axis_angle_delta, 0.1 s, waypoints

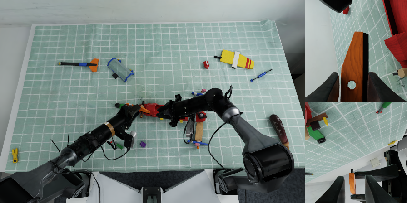R 247 -36 162, -1 82 -58, -91 23 35, 19. L 263 58 159, 64 -66 -40, -36 20 -91, 25. Camera 6 0 928, 36 -1 -93, -2 -100 0

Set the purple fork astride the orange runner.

right position: -0.2 0.4 -0.7; rotation: -0.12 0.99 -0.11 1.5; gripper: 1.9
left position: -0.8 -0.3 -1.4; rotation: 0.25 0.36 -0.90 1.9; gripper: 1.3
